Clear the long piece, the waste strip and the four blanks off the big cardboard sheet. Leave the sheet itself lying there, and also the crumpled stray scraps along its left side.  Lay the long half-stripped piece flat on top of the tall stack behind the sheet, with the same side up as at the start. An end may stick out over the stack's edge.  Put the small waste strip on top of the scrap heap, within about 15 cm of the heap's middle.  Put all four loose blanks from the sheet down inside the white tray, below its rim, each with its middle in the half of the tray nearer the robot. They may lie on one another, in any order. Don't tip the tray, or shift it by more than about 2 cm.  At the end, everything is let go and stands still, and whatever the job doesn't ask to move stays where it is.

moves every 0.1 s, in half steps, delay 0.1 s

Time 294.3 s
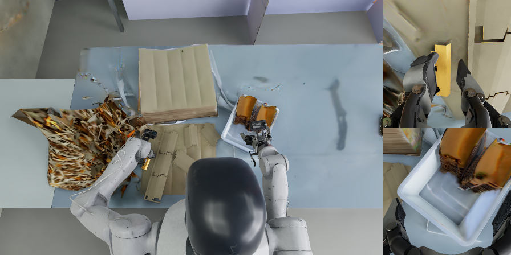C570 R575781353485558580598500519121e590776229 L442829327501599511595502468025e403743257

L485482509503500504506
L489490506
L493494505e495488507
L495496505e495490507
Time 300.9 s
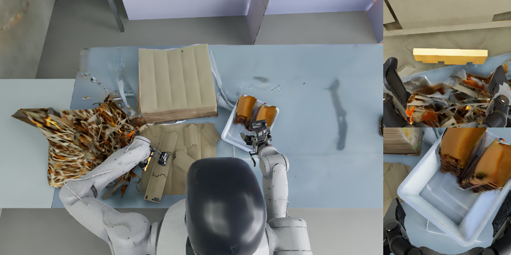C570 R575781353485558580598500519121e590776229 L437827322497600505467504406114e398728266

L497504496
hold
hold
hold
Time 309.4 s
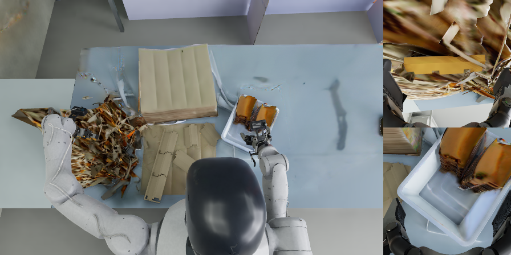C570 R575781353485558580598500519121e590776229 L366795345500599516598503482120e393709267

L557444466
L583472448500504500496
L599494437498504500500
L609510425496506501493
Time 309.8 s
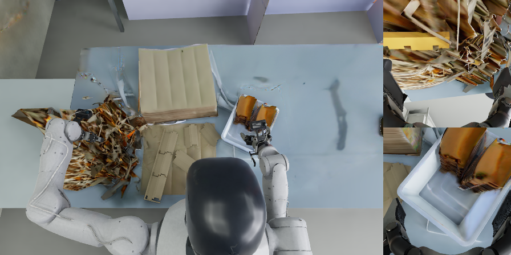C570 R575781353485558580598500519121e590776229 L379787336499599516598503482119e387703253

L608518419496506501495
L608526419496506501494
L609530421496504501500
L607538424496504501494
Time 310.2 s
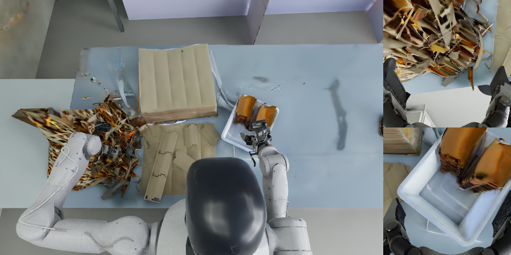C570 R575781353485558580598500519121e590776229 L401791321499599514598504480111e385701242

L605546424494506501495
L601556425494506499493
L600562427496504499495
L596572428494504501494
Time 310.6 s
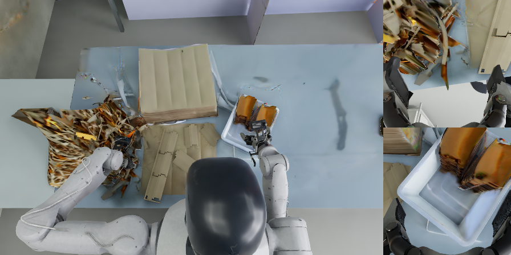C570 R575781353485558580598500519121e590776229 L422800307498599512598504479103e385702241

L596578430494506501500
L594582432494506499500
L592584430494506499500e518566546
L577570441494504499500e518568534
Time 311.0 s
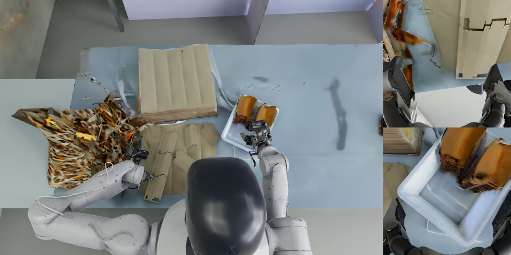C570 R575781353485558580598500519121e590776229 L440816294497600510597505477099e387709249

L567556449
L542538471
L529528477
L513514490
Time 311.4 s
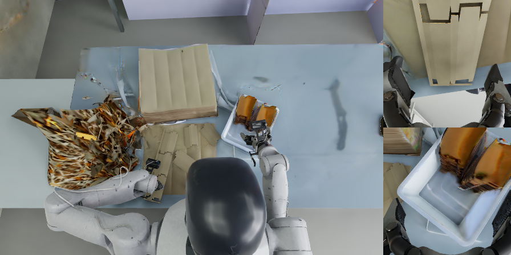C570 R575781353485558580598500519121e590776229 L452826286498600507597503476099e390719255

L503504495
hold
hold
L498506502
L496512503
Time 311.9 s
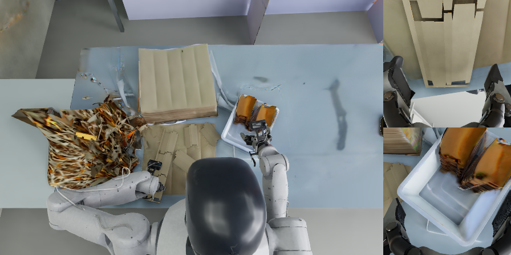C570 R575781353485558580598500519121e590776229 L453828285498600507597503476099e391720255

L498512500
L500512498
L500514500
L500514500
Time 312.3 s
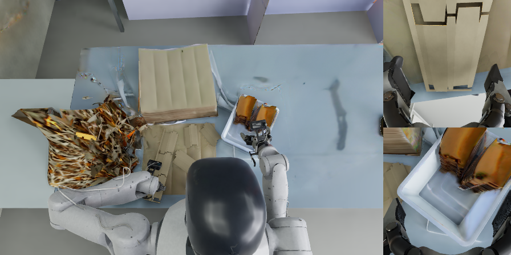C570 R575781353485558580598500519121e590776229 L452830285498600507597504476099e391721256

L500514498
L502514498
L502514498
L502510498
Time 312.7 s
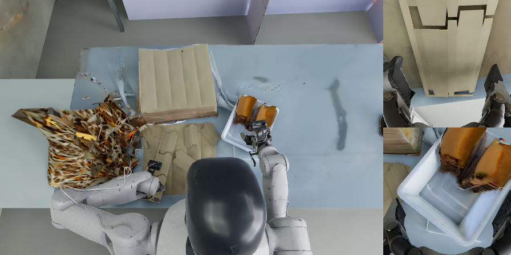C570 R575781353485558580598500519121e590776229 L452833285498600508597504475099e392723256

L499508496
L500506498
L502506498
L502506498
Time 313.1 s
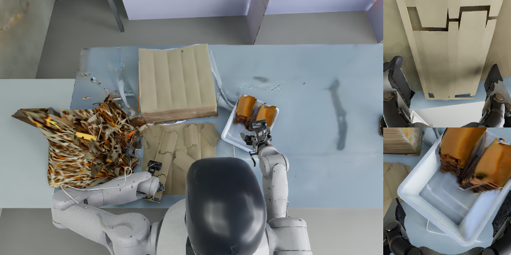C570 R575781353485558580598500519121e590776229 L452834285498600507597504475099e392723256

L502506498
L502506498
L500500500
hold
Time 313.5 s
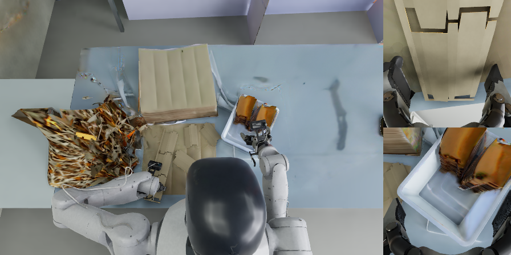C570 R575781353485558580598500519121e590776229 L452835285498600507597504475099e392724257

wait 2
L500502500500500500474
L500502500500500500474
L504500497500502498483
L503500495500502500492
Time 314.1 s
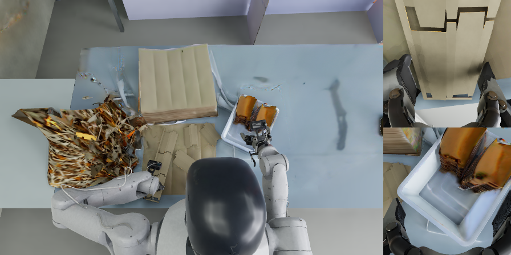C570 R575781353485558580598500519121e590776229 L452834286498600508597504476082e392723256

L503500495500500500492
L503500495500500500492
L504488497
L502476498
